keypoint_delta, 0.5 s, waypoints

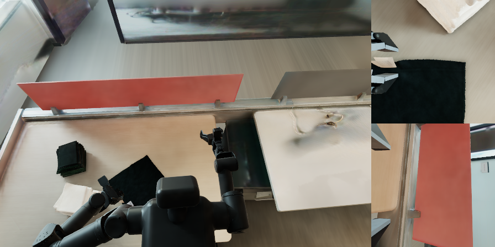R 151 1173 682, -20 28 94, 98 2 21, 107. L -432 1356 279, -9 99 10, 77 0 63, 41. Camera 1402, 0 85 52, 100 0 0

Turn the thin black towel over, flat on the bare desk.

L500503500504501501497501495
